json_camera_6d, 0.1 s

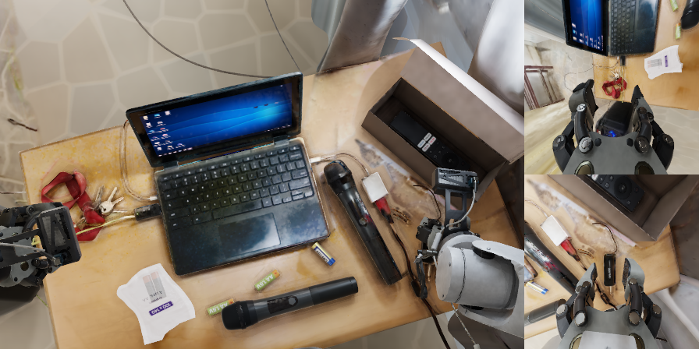R 320 90 1052, 7 -24 97, 99 12 -5, 47. L -289 82 833, 42 -24 87, 25 96 15, 62. Camera 1104, 0 -25 -97
{"right": {"position": [0.320, 0.090, 1.052], "rotation": [0.102, -0.965, -0.242, 0.992, 0.116, -0.046], "gripper": 0.047}, "left": {"position": [-0.289, 0.082, 0.833], "rotation": [0.872, -0.156, -0.464, 0.249, 0.957, 0.146], "gripper": 0.062}}

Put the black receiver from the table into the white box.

{"right": {"position": [0.321, 0.091, 1.058], "rotation": [0.145, -0.960, -0.241, 0.986, 0.161, -0.048], "gripper": 0.048}, "left": {"position": [-0.289, 0.082, 0.833], "rotation": [0.872, -0.156, -0.465, 0.249, 0.958, 0.146], "gripper": 0.062}}
